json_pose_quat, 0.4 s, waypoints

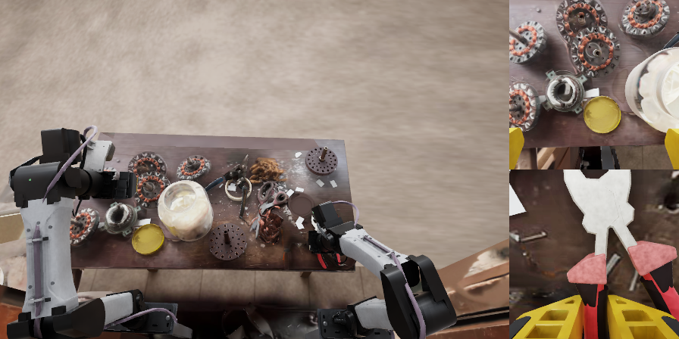R 232 -223 15, 22 6 -97, 1 -100 -6, 14. L 270 349 318, 46 0 -89, -1 -100 -1, 94. Camera -82 -17 987, 52 1 -85, 3 -100 1
{"right": {"position": [0.232, -0.223, 0.015], "rotation": [0.031, -0.994, -0.004, -0.109], "gripper": 0.014}, "left": {"position": [0.270, 0.349, 0.318], "rotation": [0.003, -0.971, 0.004, -0.238], "gripper": 0.094}}

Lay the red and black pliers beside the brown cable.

{"right": {"position": [0.231, -0.223, 0.014], "rotation": [0.031, -0.994, -0.004, -0.108], "gripper": 0.028}}
